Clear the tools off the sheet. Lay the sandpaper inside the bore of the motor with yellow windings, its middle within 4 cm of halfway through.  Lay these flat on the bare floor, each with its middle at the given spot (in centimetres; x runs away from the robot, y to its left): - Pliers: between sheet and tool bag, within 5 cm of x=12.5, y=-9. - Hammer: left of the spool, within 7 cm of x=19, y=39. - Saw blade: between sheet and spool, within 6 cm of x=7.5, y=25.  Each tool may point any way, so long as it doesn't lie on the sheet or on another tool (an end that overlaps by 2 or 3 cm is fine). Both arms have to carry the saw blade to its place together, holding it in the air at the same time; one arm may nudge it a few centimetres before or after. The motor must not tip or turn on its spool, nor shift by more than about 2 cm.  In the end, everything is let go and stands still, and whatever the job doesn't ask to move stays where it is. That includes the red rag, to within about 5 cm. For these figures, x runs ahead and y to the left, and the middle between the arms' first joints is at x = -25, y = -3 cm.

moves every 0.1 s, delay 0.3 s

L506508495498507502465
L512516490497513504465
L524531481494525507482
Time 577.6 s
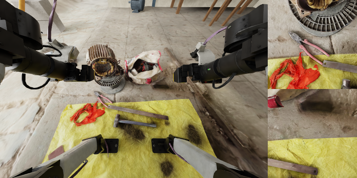C559 R560562302502589545600496502094 L439563301498587549600501503095

L532537475494535510500
L537540473495542511500
L537541474495545512500
L536542475495545512500
L535543475495545512500
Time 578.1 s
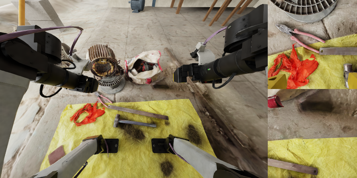C559 R560562302502589545600496502094 L446575294504592539598504479060

L534544475495545511500
L533543475495544511500
L533544476495544511500
L533544476495543511500
L532543477494541510500
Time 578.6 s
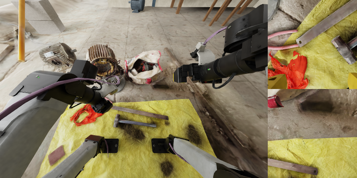C559 R560562302502589545600496502094 L462594283510597521568509427060

L531543478494539510500
L527538482494534508500
L523532485496529507500
L517522490497521504500
L512516493498516503500
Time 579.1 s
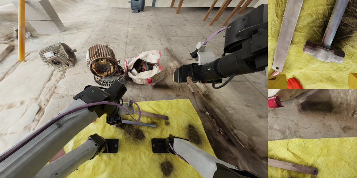C559 R560562302502589545600496502094 L476613272504600505516504401060

L506509496499510502500
L502504497499506501500
L499502497499503501500
L498502497
L497502496
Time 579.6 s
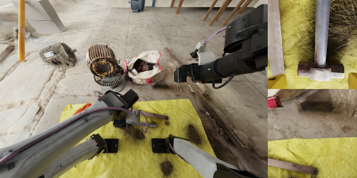C559 R560562302502589545600496502094 L483620270500600502493502400060

L497502496498502501500
L497502495498502501500
L497501495498502501500
L497501496
L497501496
L497501496
L497501496
L497501496
L497501495
L498501496
L499500497
L499500497
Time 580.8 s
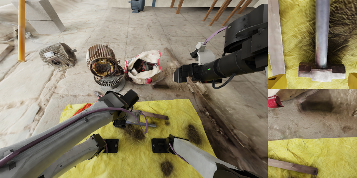C559 R560562302502589545600496502094 L483621270500600502491502400060

L499500497
L499500497
L499500497
L499500497
L499500498
L499500497
L499500498
L499500498
L494514496
L490528494
L492524495
L496522501
L501519507503500496500
L499522505503500497500
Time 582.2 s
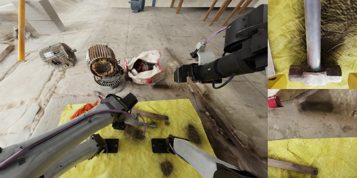C559 R560562302502589545600496502094 L480627267496600499489498401060

L500520505502500497500
L502517506502500497500
L503515506502500498500
L504511505
L503510505
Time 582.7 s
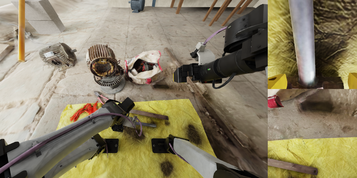C559 R560562302502589545600496502094 L478635266497600499489499401060

L503509504
L502510504
L502510503
L502508503
L502505503
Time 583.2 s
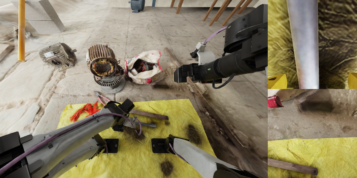C559 R560562302502589545600496502094 L478640267498600500488500401060

L502503503
L502502503
L501502502
hold
hold
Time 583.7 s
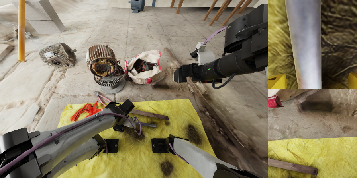C559 R560562302502589545600496502094 L478642267499600501488501401060

hold
L500501501500499500460
L500500500500500499460
L500500500500500499460
L499500497499500500478
L498500496498500500482
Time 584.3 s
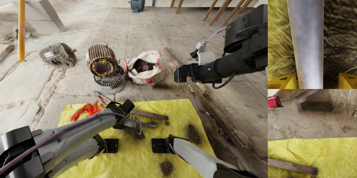C559 R560562302502589545600496502094 L479642268499600502488501401031

L498500496498500500482
L498500496498500500482
L498481496
L498462496
L493444498498498500490
L491432504501497499490
L479443507501494498490
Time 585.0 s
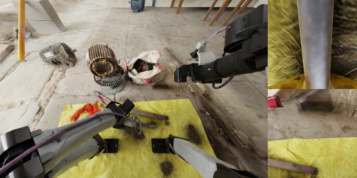C559 R560562302502589545600496502094 L478641267498600501488501401019

L466458503500492500490
L457471499498492502490
L456478499498493502490
L458481505501494500490
L459484510503494499490
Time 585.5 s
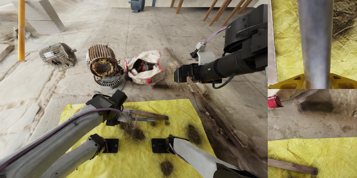C559 R560562302502589545600496502094 L470624270500600501499501400019

L470485510504498499490
L470486510504499500490
L467486511504498500490
L460485512504495500490
L468486512504497500490
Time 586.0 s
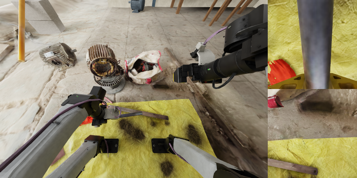C559 R560562302502589545600496502094 L453622269499600497515497401019

L468487513504498501490
L465487514504497501490
L457487516505494502490
L465487517505496502490
L464487517505497503490
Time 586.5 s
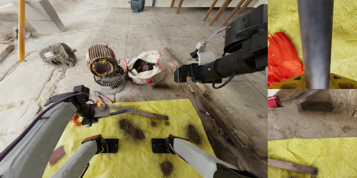C559 R560562302502589545600496502094 L439622270501600496525496403019

L461487516505496503490
L454487515505492503490
L462487514505494503490
L462487515504495503490
L460487514504494503490
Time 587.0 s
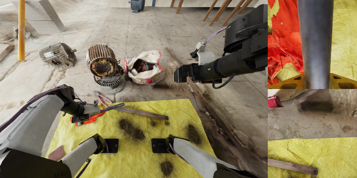C559 R560562302502589545600496502094 L425621272502600496536495407019

L453487514503492503490
L462487513504493504490
L461486513504493504490
L460486512503493503490
L453486512502491503490
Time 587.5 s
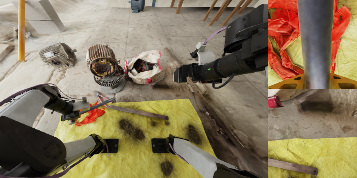C559 R560562302502589545600496502094 L409621275503600497547496412019

L462487510503492503490
L464486511502492503490
L462486512502491503490
L455486514502489502490
L463487511502490503490
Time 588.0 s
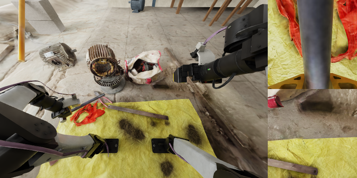C559 R560562302502589545600496502094 L394621278502600498557497418019

L467487515502490502490
L470488520501490502490
L465488527501489502490
L472489522502490503490
L480489526501491502490
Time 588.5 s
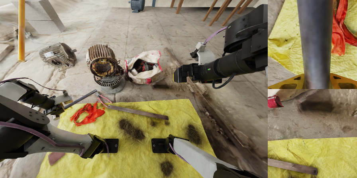C559 R560562302502589545600496502094 L380622282502600498564497423019

L488490531501492501490
L486491541501492502490
L490491536502494502490
L498491536501495502490
L504490536501495501490
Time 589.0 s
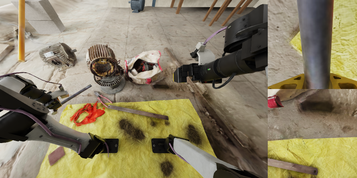C559 R560562302502589545600496502094 L369624292502600498571498430019

L505491542501496501490
L504490536501497502490
L506491537501497502490
L507490534501496501490
L505490535501496502490
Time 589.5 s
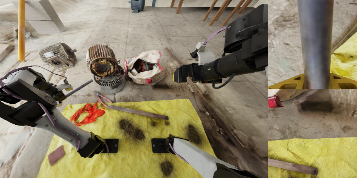C559 R560562302502589545600496502094 L367628307501600498573498432019

L505490533502497502490
L506487522501497501490
L505488515501497501490
L504489511501497501490
L503490512501497501490
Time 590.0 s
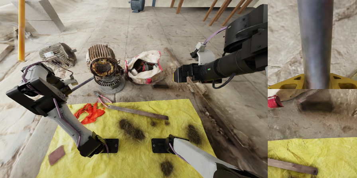C559 R560562302502589545600496502094 L369632321501600498573498432019

L502490513502498502490
L502490513502498502490
L504488513502499502490
L503487514503499503490
L502487513503498503490
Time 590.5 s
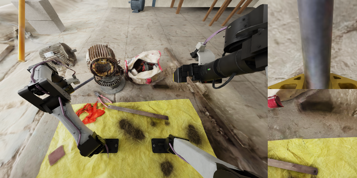C559 R560562302502589545600496502094 L369635324502600497574496433019

L502486511503498502490
L501486510503498502490
L501484507503499502490
L502483505502499502490
L502482506502499502490
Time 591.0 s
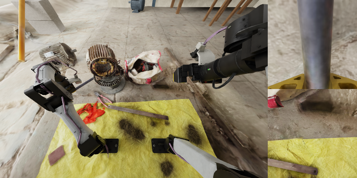C559 R560562302502589545600496502094 L370637327502600497574497433019

L502482506502499502490
L502482506503499502490
L503482505502499502490
L503482505502499502490
L503485505502499502490
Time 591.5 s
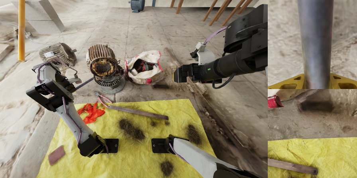C559 R560562302502589545600496502094 L369637327502600497574497433019

L503488505503499502490
L502488505503499502490
L502489506503499503490
L499483509505499504490
L499481510505499504490
L499480509505499504490
L499480510505499505490
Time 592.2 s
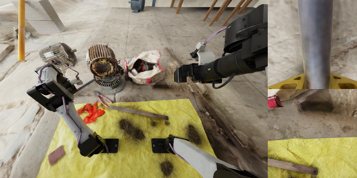C559 R560562302502589545600496502094 L370641326504600494574493433019

L499480509505499504490
L499482509505499504490
L500485509505499504490
L499486509505499504490
L499488509505499503490
